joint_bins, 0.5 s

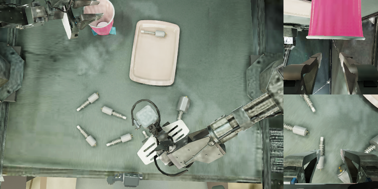R joints 33 21 7 -21 63 94, -184 -73 61, 26 18 -95, 63 -78 2, 40. L joints 33 -10 62 22 -37 -14, 174 113 154, 32 -90 -30, 94 34 -1, 34. Camera -225 -29 930, 19 0 -98, 4 -100 0

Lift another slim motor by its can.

134 138 119 128 132 141 198 128 128 128 128 128 128 171
